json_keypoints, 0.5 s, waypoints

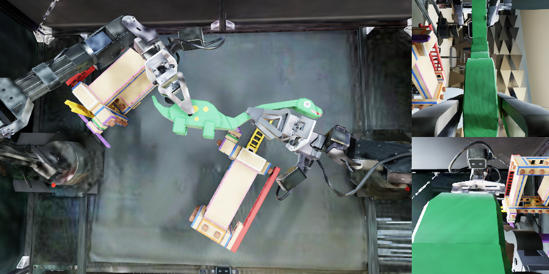R 95 -53 311, 36 93 2, 1 2 -100, 34. L 100 67 320, -79 -61 1, 1 0 100, 34. Camera -6 5 862, 10 6 -99, 0 -100 -6
{"right": {"points": [52.2, -165.2, 308.9, 95.1, -53.7, 338.2, 95.7, -52.8, 284.6]}, "left": {"points": [195.4, 139.8, 319.0, 100.6, 66.5, 346.6, 100.0, 66.7, 293.0]}}

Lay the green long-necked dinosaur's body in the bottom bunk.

{"right": {"points": [53.7, -165.0, 312.2, 97.3, -53.5, 325.4, 97.5, -53.0, 305.4]}, "left": {"points": [195.4, 139.8, 317.0, 100.4, 66.6, 327.8, 100.2, 66.6, 307.8]}}
